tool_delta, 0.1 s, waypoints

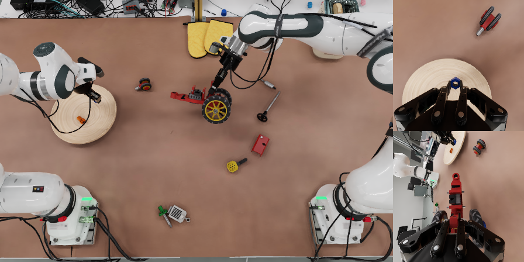R 53 887 518, -50 66 -57, 16 71 68, 17. L -466 970 525, 7 100 3, 84 -5 -55, 28. Camera 1045, -1 93 36, 100 1 0

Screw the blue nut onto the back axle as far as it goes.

R501500500500500499483 L529579475501493497472
